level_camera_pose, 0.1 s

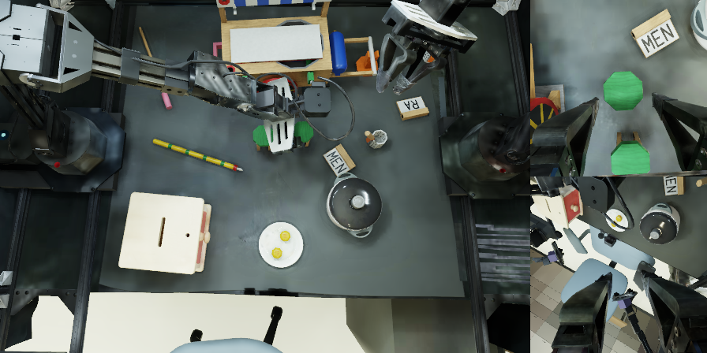R 188 494 254, -39 79 -46, 86 50 13, 31. L 65 740 277, 49 87 3, 5 1 -100, 59. Camera 818, -1 97 22, 100 1 0
R547624314461579454586550513031 L516685319549587503505501400059

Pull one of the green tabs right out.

R547623314460579454586550513030 L515679321553585505503504400060
